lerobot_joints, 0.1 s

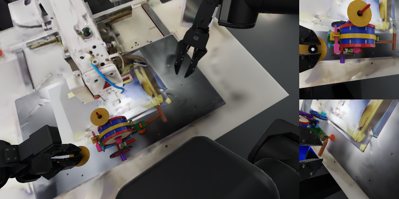R joints 34 -126 -18 -96 129 29 -73, 370 -257 231, -30 43 -85, -81 -59 -2, 27. L joints 12 102 30 -147 60 51 -54, 278 189 233, -2 -40 -91, -100 2 1, 18. Camera 137 14 757, 35 -19 -92, -47 -88 0
{"right_j1.pos": 34.0, "right_j2.pos": -126.0, "right_j3.pos": -18.3, "right_j4.pos": -96.0, "right_j5.pos": 128.8, "right_j6.pos": 28.6, "right_j7.pos": -73.3, "right_grip.pos": 25, "left_j1.pos": 11.6, "left_j2.pos": 101.9, "left_j3.pos": 30.2, "left_j4.pos": -147.3, "left_j5.pos": 59.6, "left_j6.pos": 51.3, "left_j7.pos": -53.7, "left_grip.pos": 17}

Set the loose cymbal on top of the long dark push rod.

{"right_j1.pos": 34.0, "right_j2.pos": -126.0, "right_j3.pos": -18.3, "right_j4.pos": -96.0, "right_j5.pos": 128.8, "right_j6.pos": 28.6, "right_j7.pos": -73.3, "right_grip.pos": 26, "left_j1.pos": 13.4, "left_j2.pos": 110.4, "left_j3.pos": 37.5, "left_j4.pos": -138.4, "left_j5.pos": 66.0, "left_j6.pos": 45.0, "left_j7.pos": -56.3, "left_grip.pos": 0}
